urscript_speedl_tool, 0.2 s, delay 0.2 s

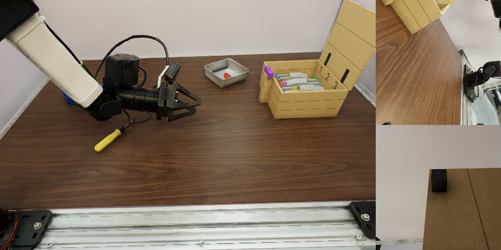R 456 202 574, -40 -4 92, -10 100 0, 48. L 1 359 478, 98 21 3, 19 -82 -54, 63. Camera 454, -2 66 75, 100 3 0

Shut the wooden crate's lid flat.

speedl(in_tool([-0.002, 0.000, -0.005, 0.00, 0.00, 0.00]), a=5) # right
rq_move(156) # right
speedl(in_tool([0.000, 0.000, 0.000, 0.00, 0.00, 0.00]), a=5) # left
rq_move(76) # left
